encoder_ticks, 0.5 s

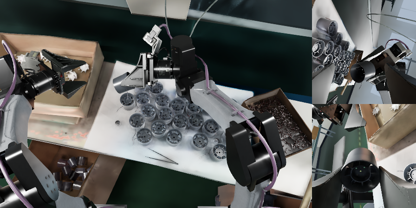R joints 24 117 85 14 -59 38, 397 119 208, 10 98 -16, 58 -19 -79, 55. L joints 27 100 73 -20 59 -52, 420 268 214, 71 -59 -37, 33 -19 92, 79. Camera 49 25 814, 41 1 -91, 2 -100 0
2318,3376,3010,2206,1377,2475,55,2360,3181,2881,1825,2716,1451,79

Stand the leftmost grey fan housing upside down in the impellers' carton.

2289,3426,2950,2717,1326,2979,36,2285,3094,2682,2156,2908,1023,78
